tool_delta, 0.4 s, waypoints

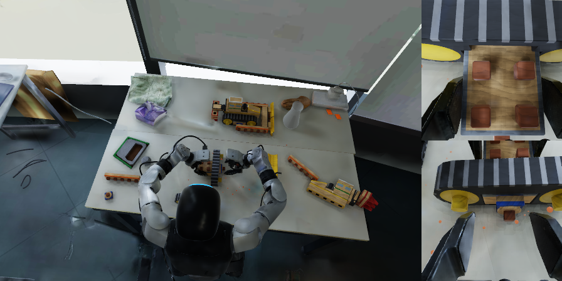R 72 1048 479, -71 70 3, 9 5 99, 50. L -16 1082 494, 66 75 -8, -8 -4 -100, 63. Camera 1107, 0 86 51, 100 0 0

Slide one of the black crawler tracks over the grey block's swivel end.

R497512493500498493499 L498499500501499499459
